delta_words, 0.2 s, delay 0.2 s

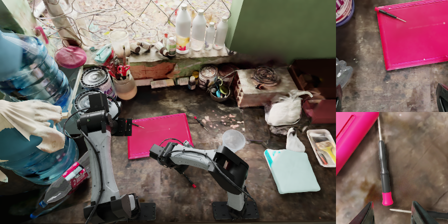R 45 926 328, 29 92 28, 71 -1 -70, 37. L -227 674 385, 0 90 43, 100 0 -1, 98. Camera 984, -2 82 57, 100 3 0

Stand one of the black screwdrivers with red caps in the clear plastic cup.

R down 10 away 3 ccw 1 close 1 L right 0
